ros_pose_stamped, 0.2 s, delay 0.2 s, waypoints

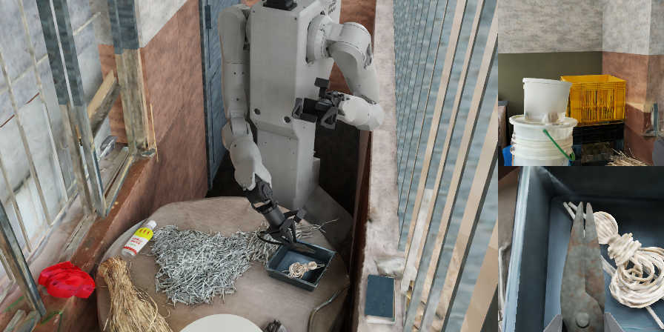R 442 233 75, -3 60 -80, 100 4 -1, 24. L 363 226 508, 97 0 23, 0 -100 0, 89. Camera 1737 765 1336, -73 -39 -56, -47 88 0
right_pose: {position: {x: 0.4423, y: 0.2330, z: 0.0753}, orientation: {x: -0.658, y: -0.683, z: -0.218, w: 0.232}}
right_gripper: {position: 0.0235}
left_pose: {position: {x: 0.3630, y: 0.2261, z: 0.5077}, orientation: {x: 0.621, y: -0.001, z: 0.784, w: 0.000}}
left_gripper: {position: 0.0891}

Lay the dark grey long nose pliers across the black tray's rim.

right_pose: {position: {x: 0.4745, y: 0.3024, z: 0.0832}, orientation: {x: -0.652, y: -0.685, z: -0.227, w: 0.231}}
right_gripper: {position: 0.0000}
left_pose: {position: {x: 0.3631, y: 0.2264, z: 0.5077}, orientation: {x: 0.622, y: -0.001, z: 0.783, w: -0.001}}
